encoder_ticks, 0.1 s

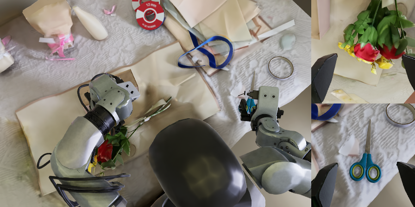R joints 37 -46 -14 -48 78 16 -50, 159 -310 89, 62 -45 -64, -59 -81 -1, 71. L joints -115 36 -94 6 -27 76 -73, 299 88 145, -1 14 -99, -99 -12 0, 81. Camera -2 105 961, 32 -18 -93, -49 -87 0
2472,1523,1892,1500,2931,2230,1477,71,742,2458,978,2113,1740,2911,1213,81

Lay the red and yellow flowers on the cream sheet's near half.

2472,1523,1892,1500,2931,2230,1477,70,734,2488,986,2089,1709,2896,1223,82
